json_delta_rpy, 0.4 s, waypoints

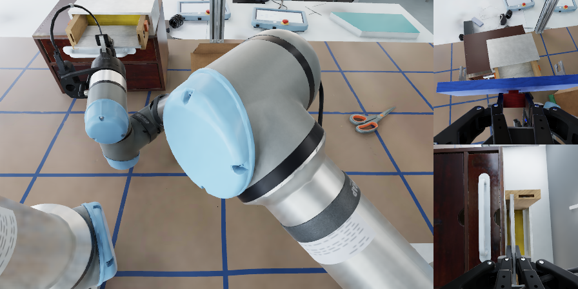R 573 292 220, 98 22 0, 0 0 100, 6. L 497 352 487, 49 -9 -87, -18 -98 0, 36. Camera -78 32 577, 65 -3 -76, -2 -100 2

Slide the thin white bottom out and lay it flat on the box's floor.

{"right": {"position": {"x": -15.3, "y": -0.3, "z": 2.4}, "rotation": {"roll": 0.1, "pitch": -0.2, "yaw": 0.0}, "grip": 0.00}, "left": {"position": {"x": 0.0, "y": 0.0, "z": -0.1}, "grip": 0.00}}
